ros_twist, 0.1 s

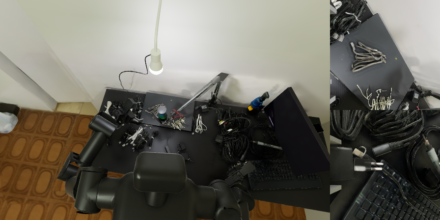R 185 -463 46, 39 -42 -82, -74 -67 0, 63. L 463 173 156, 50 -50 -71, -71 -71 0, 107. Camera 4 -14 1261, 41 2 -91, 9 -100 2

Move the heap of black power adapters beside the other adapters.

right_twist: {linear: {x: 0.000, y: 0.000, z: 0.000}, angular: {x: 0.02, y: -0.03, z: 0.02}}
right_gripper: {position: 0.021}
left_twist: {linear: {x: 0.000, y: 0.000, z: 0.000}, angular: {x: 0.00, y: 0.00, z: 0.00}}
left_gripper: {position: 0.106}
